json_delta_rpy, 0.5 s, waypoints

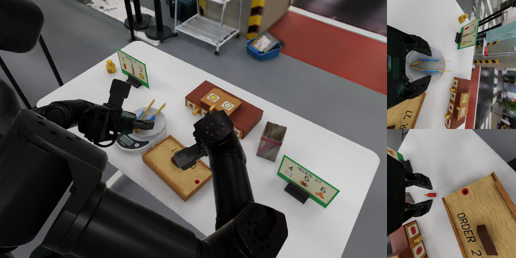R 458 -258 19, 27 -16 -95, 50 87 0, 35. L 408 93 62, 72 18 -67, 24 -97 0, 67. Camera 5 -475 805, 50 41 -76, 64 -77 0

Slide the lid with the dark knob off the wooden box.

{"right": {"position": {"x": -20.0, "y": 23.8, "z": 40.4}, "rotation": {"roll": 16.2, "pitch": -0.1, "yaw": -15.4}, "grip": 0.46}, "left": {"position": {"x": -8.0, "y": 52.4, "z": 35.0}, "rotation": {"roll": -12.2, "pitch": 6.8, "yaw": -4.8}, "grip": 0.46}}
